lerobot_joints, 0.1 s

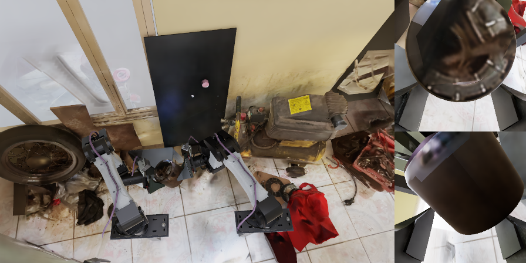R joints 27 182 85 69 -76 29, 260 96 239, -27 96 -11, 54 5 -84, 87. L joints 27 170 71 -33 71 112, 248 192 242, 25 -94 -24, -87 -32 36, 87. Camera -112 34 1413, 46 -3 -89, -4 -100 1
{"right_j1.pos": 27.2, "right_j2.pos": 182.5, "right_j3.pos": 84.8, "right_j4.pos": 68.7, "right_j5.pos": -76.4, "right_j6.pos": 29.4, "right_grip.pos": 100, "left_j1.pos": 27.5, "left_j2.pos": 169.9, "left_j3.pos": 70.5, "left_j4.pos": -32.9, "left_j5.pos": 71.1, "left_j6.pos": 111.9, "left_grip.pos": 100}

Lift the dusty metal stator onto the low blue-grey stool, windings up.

{"right_j1.pos": 31.9, "right_j2.pos": 185.1, "right_j3.pos": 96.8, "right_j4.pos": 80.4, "right_j5.pos": -84.8, "right_j6.pos": 33.7, "right_grip.pos": 100, "left_j1.pos": 26.7, "left_j2.pos": 169.6, "left_j3.pos": 76.6, "left_j4.pos": -45.9, "left_j5.pos": 82.4, "left_j6.pos": 109.2, "left_grip.pos": 100}
